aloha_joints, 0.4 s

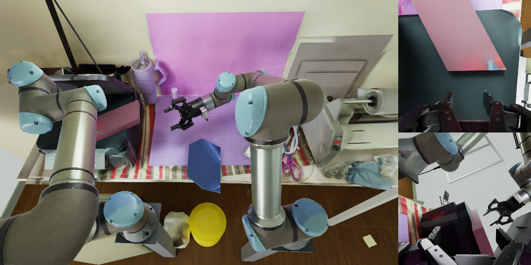R joints 105 -58 93 -52 -14 -50, 388 209 194, -48 87 -6, 31 24 92, 88. L joints 109 -110 121 -113 -94 -74, 328 546 257, 21 1 -98, -98 -7 -21, 53. Camera -192 32 974, 55 4 -83, 5 -100 -2
[1.906, -1.925, 2.111, -1.972, -1.632, -1.291, 0.60, 1.836, -1.014, 1.624, -0.904, -0.252, -0.877, 1.00]

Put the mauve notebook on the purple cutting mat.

[1.906, -1.925, 2.111, -1.972, -1.632, -1.291, 0.60, 1.923, -1.030, 1.596, -0.705, 0.026, -1.163, 1.00]
